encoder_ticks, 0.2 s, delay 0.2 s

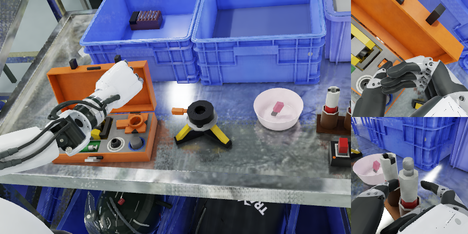R joints -43 -67 57 -91 -69 13 -29, 592 -400 97, 74 62 -25, 64 -77 -1, 30, tips 14 99 191, 12 159 201, -3 112 149, -21 118 147, -39 122 154. L joints -99 34 -111 -94 -40 22 -24, 628 130 140, 48 12 -87, 61 -75 23, 55, tips 74 96 183, 66 175 187, 66 116 142, 83 113 134, 100 129 128. Camera 3 -176 721, 66 21 -72, 10 -98 -19
1560,1281,2702,1013,1263,2194,1721,30,14,99,191,12,159,201,-3,112,149,-21,118,147,-39,122,154,926,2433,789,981,1597,2301,1774,55,74,96,183,66,175,187,66,116,142,83,113,134,100,129,128

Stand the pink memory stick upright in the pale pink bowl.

1606,1161,2693,909,1210,2151,1711,42,14,98,191,12,160,201,-3,112,149,-21,118,147,-39,122,154,898,2494,703,1016,1369,2217,1999,35,74,103,182,67,167,187,66,116,142,83,113,134,100,129,128
